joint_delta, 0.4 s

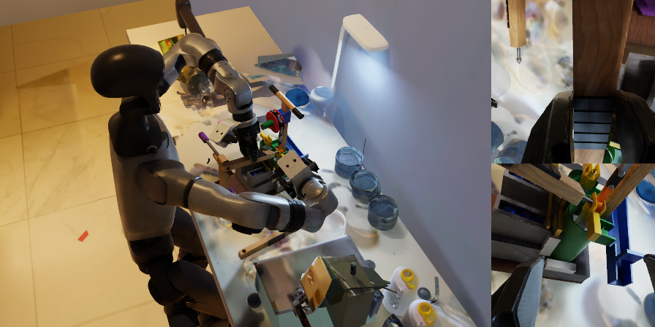R joints -89 -63 113 35 82 -53 66, 314 -95 159, 3 90 -44, 88 18 43, 59. L joints -113 50 -88 -15 -22 0 -62, 236 -20 152, 5 -33 -94, -29 90 -33, 22. Camera -43 -771 1028, 22 63 -75, 94 -33 0

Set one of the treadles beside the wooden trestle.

R500500500500500500500501 L510493498544512460492478
